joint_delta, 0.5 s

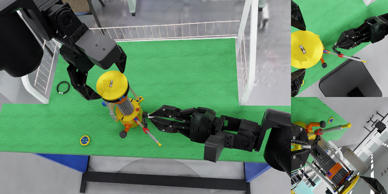R joints -41 -49 85 -64 -7 -63 7, 411 -71 131, 18 97 -13, 73 -5 68, 7. L joints -91 30 -89 -101 17 36 -81, 443 16 257, -13 -20 -97, -84 54 0, 80. Camera 160 -200 874, 38 19 -91, 10 -98 -16

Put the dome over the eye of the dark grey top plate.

R503407542289340695535493 L500500500500500500500459
